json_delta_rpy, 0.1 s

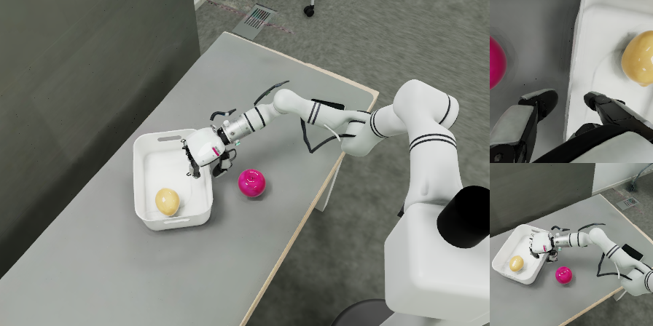R 441 222 53, 12 13 -98, 65 74 17, 34, tips 34 41 149, 33 101 155, 9 70 85, -9 71 80, -29 73 76. Camera -12 687 1143, 30 -43 -85, -83 -56 0

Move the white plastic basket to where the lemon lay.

{"arm": {"position": {"x": 0.4, "y": 0.3, "z": 1.1}, "grip": 0.31}}
